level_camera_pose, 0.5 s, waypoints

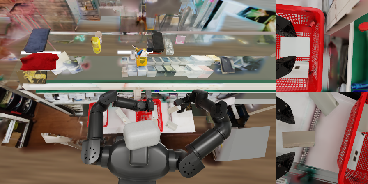R 367 1192 346, -25 96 -7, -31 -1 95, 69. L 88 1168 352, -2 97 25, 100 1 6, 43. Camera 1280, 0 92 40, 100 0 0
R592798337475596493469499595069 L522792338498597525600501506043

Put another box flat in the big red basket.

R593799338476596490463500593069 L525794338499597525600500503000
